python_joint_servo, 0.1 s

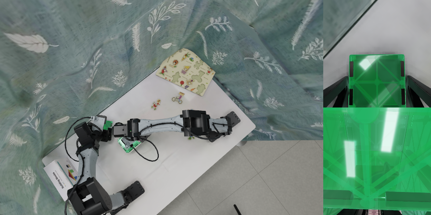R joints 58 128 103 -66 0 -39, 224 52 47, -1 -2 -100, 99 13 -1, 16. L joints -9 103 51 -14 17 32, 362 208 18, 35 -34 -87, -70 -72 0, 76. Camera 126 -4 1091, 13 -9 -99, -58 -82 0
right.servo_j([1.014, 2.233, 1.804, -1.160, 0.002, -0.687])
right.gripper.move(0.016)
left.servo_j([-0.150, 1.795, 0.888, -0.244, 0.292, 0.561])
left.gripper.move(0.076)

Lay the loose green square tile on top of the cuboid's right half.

right.servo_j([1.015, 2.149, 1.836, -1.196, 0.002, -0.678])
right.gripper.move(0.014)
left.servo_j([-0.150, 1.794, 0.887, -0.243, 0.292, 0.561])
left.gripper.move(0.070)
